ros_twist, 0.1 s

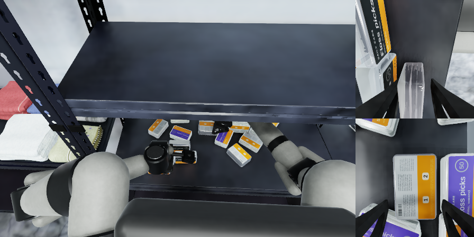R 537 -84 38, 2 37 -93, 100 -6 -1, 70. L 325 115 45, 3 -3 -100, -100 -2 -3, 40. Camera -33 41 783, 63 4 -78, 5 -100 -1

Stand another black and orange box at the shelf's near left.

right_twist: {linear: {x: -0.014, y: 0.004, z: -0.038}, angular: {x: 0.00, y: 0.00, z: 0.00}}
right_gripper: {position: 0.070}
left_twist: {linear: {x: -0.001, y: -0.084, z: 0.149}, angular: {x: -0.04, y: -0.06, z: -0.08}}
left_gripper: {position: 0.043}
